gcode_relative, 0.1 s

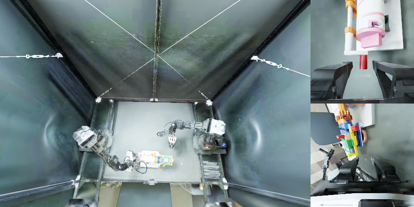R -53 -153 107, -74 10 -67, 65 -18 -74, 40. L -131 139 92, 36 -48 -80, -91 2 -42, 37. Camera -196 16 1252, 43 -2 -90, 1 -100 3

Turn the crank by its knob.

T1 G91 G1 X7.7 Y-1.2 Z11.1 A0.3 B-0.2 C0.0 S52.4
T2 G91 G1 X-4.3 Y7.9 Z10.3 A0.0 B0.0 C0.2 S49.6
